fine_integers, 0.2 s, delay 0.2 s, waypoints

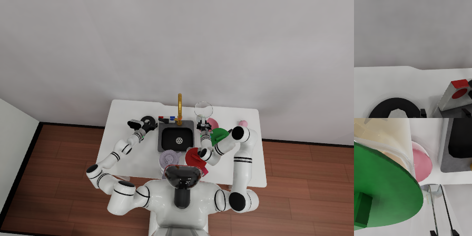R 456 -125 254, 81 -1 -58, 1 100 0, 24. L 489 222 115, 72 -33 -61, -27 -94 19, 57. Camera -23 16 1345, 42 2 -91, 5 -100 0
45619,-12507,25414,112,21913,-55,2434,48860,22178,11513,25735,-2344,11959,5716

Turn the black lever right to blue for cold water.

45930,-12631,25797,1902,21746,-998,0,47027,21405,13140,24267,-3431,12306,5620
